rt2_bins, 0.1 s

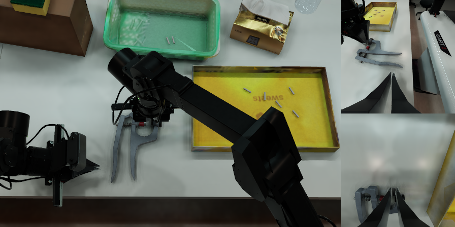R 347 31 14, 9 -1 -100, 2 -100 1, 10. L 220 153 40, 6 -82 -57, -100 -7 -1, 0. Camera 3 3 850, 39 -2 -92, 0 -100 2

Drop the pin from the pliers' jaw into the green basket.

0 128 128 128 128 128 128 224 128 128 128 128 128 128 255
